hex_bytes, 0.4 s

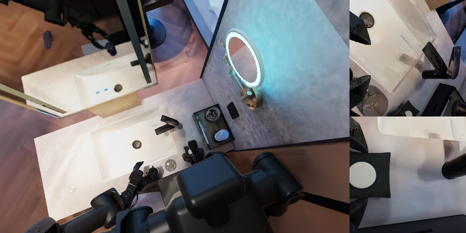R 111 1182 42, -11 94 32, 94 0 34, 78. L -156 1039 -39, 26 76 59, 92 0 -40, 56. Camera 1207, 0 97 23, 100 0 0

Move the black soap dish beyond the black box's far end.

8097FC7EC8008068025E1800800800800800800691
